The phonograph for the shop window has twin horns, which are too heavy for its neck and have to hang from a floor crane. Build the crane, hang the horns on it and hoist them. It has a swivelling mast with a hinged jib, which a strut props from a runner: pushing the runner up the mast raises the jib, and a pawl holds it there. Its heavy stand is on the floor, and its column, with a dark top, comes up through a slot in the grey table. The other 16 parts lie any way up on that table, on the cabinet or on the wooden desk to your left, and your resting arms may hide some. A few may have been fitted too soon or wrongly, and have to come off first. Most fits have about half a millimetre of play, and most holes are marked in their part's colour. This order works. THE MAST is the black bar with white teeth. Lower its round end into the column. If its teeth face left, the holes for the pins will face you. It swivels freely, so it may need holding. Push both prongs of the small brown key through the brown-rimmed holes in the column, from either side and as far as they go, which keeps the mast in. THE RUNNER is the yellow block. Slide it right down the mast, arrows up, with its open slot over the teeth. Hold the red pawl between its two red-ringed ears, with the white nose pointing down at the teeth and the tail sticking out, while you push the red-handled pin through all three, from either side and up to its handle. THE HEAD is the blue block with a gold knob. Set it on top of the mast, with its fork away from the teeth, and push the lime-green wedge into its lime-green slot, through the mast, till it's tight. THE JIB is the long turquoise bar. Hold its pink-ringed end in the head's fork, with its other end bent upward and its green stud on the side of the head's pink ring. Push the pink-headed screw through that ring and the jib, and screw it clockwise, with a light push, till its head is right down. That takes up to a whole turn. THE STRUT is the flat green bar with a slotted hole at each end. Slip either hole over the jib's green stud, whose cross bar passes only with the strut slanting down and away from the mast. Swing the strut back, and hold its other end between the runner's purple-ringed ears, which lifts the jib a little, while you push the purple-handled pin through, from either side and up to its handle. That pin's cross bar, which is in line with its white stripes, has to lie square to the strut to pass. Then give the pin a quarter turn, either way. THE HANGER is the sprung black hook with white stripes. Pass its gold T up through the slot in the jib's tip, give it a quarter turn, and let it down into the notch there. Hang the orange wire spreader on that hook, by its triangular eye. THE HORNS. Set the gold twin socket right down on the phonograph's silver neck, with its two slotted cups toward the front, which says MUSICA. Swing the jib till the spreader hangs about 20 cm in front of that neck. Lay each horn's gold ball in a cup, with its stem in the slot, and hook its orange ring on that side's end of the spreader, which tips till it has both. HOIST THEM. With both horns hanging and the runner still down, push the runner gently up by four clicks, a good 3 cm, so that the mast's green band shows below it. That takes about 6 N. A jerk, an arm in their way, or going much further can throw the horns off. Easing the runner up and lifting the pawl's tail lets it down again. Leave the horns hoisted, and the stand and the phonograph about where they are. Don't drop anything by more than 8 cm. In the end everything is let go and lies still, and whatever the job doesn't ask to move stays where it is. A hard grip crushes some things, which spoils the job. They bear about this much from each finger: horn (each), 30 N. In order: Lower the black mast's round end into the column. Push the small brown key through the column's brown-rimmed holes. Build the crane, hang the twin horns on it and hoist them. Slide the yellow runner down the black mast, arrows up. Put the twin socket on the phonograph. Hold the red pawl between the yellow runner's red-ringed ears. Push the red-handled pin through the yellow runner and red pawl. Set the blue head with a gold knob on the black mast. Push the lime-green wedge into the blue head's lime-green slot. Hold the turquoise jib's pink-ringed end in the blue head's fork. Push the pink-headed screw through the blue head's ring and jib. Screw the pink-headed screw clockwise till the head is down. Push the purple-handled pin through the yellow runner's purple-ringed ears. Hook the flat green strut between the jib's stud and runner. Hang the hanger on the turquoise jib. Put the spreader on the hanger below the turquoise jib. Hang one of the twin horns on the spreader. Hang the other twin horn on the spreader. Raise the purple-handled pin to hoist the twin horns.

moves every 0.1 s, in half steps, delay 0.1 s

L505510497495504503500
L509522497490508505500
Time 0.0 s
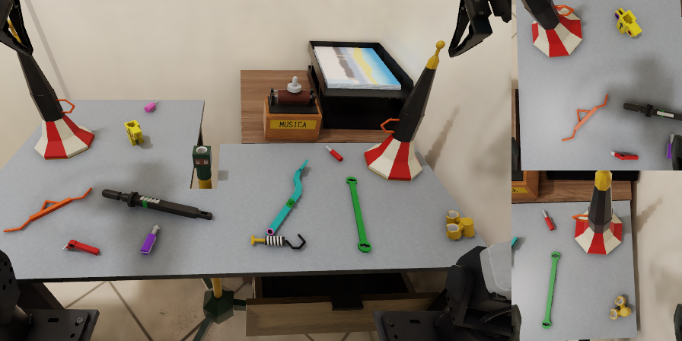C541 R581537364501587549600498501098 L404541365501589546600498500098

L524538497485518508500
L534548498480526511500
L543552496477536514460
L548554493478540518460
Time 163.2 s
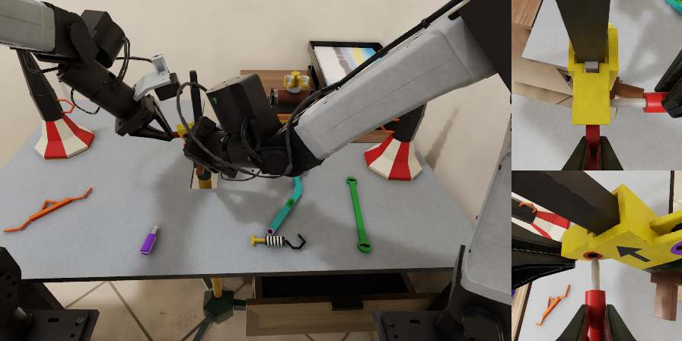C541 R468586368434547559568571519012 L458586377560578519529501404008

R511490493
R509490492
R509490490
R509490490
R509490490
R509490490
R508490500
R504494507
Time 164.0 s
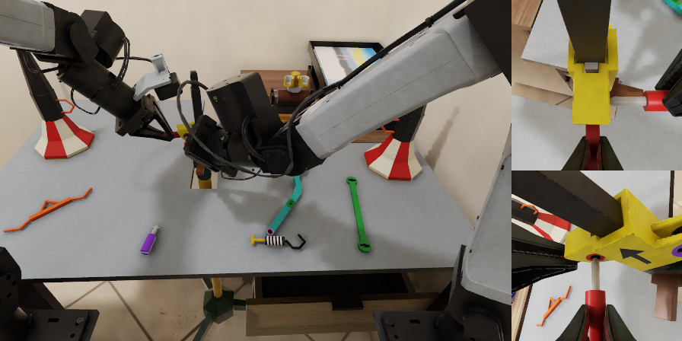C541 R468584368434545560567572519012 L458586377561577519528501404008

R502504509
R504504501
R502504492
R502504492
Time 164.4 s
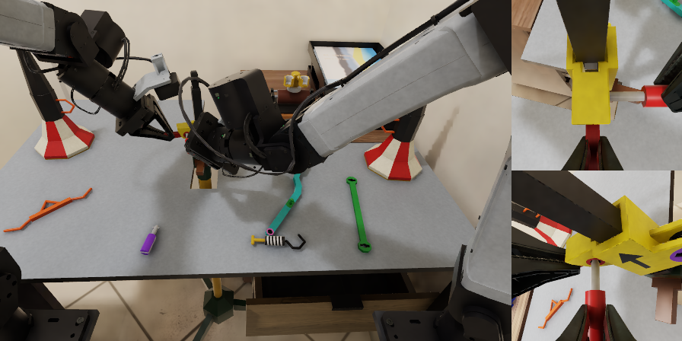C541 R469584369434545560567572519012 L458586377561577519528501404008

R502504492
R502504492
R502504492
R502504492
R501504498
R499506504
R498506508
R498504506
R498504506
R498504506
R498504506
R498504506
R498504506
R498504506
R498504506
R499502504
R499502504
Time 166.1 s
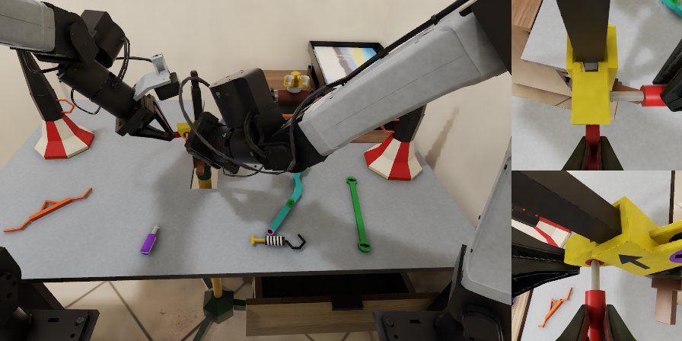C541 R469584369434546560567572519012 L458586377561577519528501404008

R499502504
hold
hold
hold
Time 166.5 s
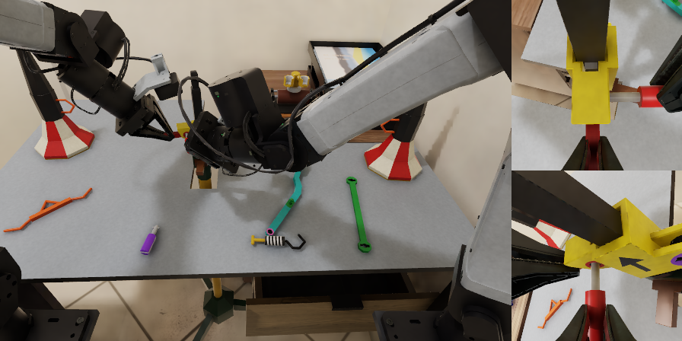C541 R468584370434546560567572519012 L458586377560577519529501404008

hold
R496502507
R492502514499498502490
R490502520
R492498521
R492498519
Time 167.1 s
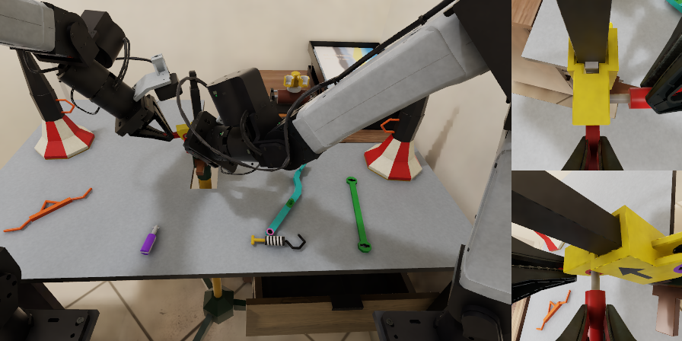C541 R467585371434546559567572519012 L458586377560578519529501404008

R491498524
R489498530
R488498532
R491496531
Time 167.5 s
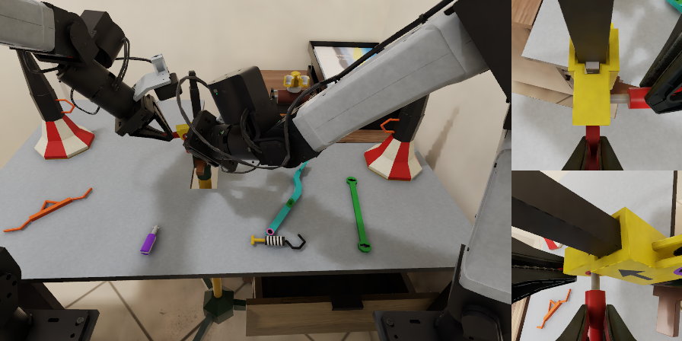C541 R467585373434546559567572519012 L458586378560578519529501404007

R498496512502502501490
R500496506
R500496508
R500496508
R500496508
R500496508
R500496508
R500496508
R500496508
R500496508
R500496508
R500496508
R500496508
R500496508
R499498504
R500500500500500500490
R500502500500500500522
R500500500500500500522
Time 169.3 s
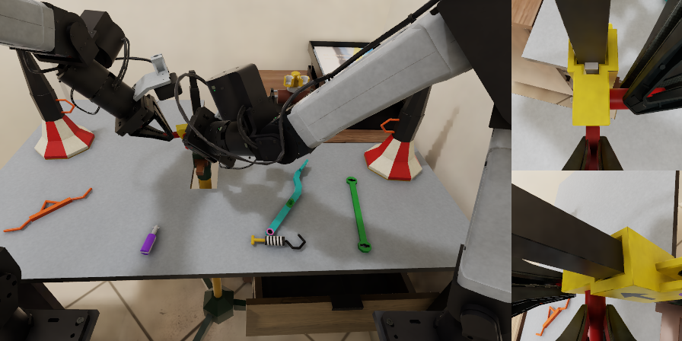C541 R467585374434546559567572519016 L458586377560578519529501404007

R500502500500500500516
R497502495
R497502495
R497502495
R504504487 L498500501500500500522
R512506481499498498500 L498500501500500500522
